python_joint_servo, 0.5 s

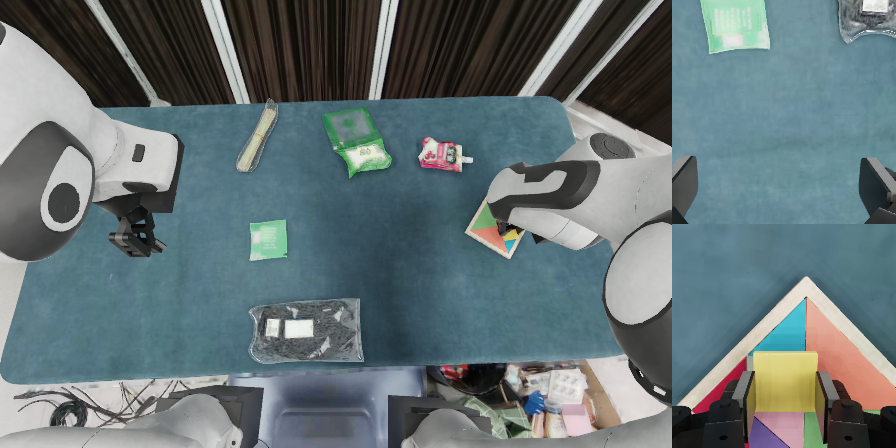R joints -12 19 -7 -138 5 155 98, 460 -413 38, -2 0 -100, -24 97 1, 32. L joints 1 -41 1 -153 -1 113 45, 335 258 310, 1 -3 -100, -100 -4 0, 85. Camera 139 -11 833, 36 1 -93, 6 -100 1
right.servo_j([-0.216, 0.323, -0.115, -2.414, 0.084, 2.713, 1.719])
right.gripper.move(0.032)
left.servo_j([0.013, -0.707, 0.017, -2.668, -0.014, 1.968, 0.779])
left.gripper.move(0.085)

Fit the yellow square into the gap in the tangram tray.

right.servo_j([-0.226, 0.359, -0.106, -2.399, 0.092, 2.754, 1.710])
right.gripper.move(0.021)
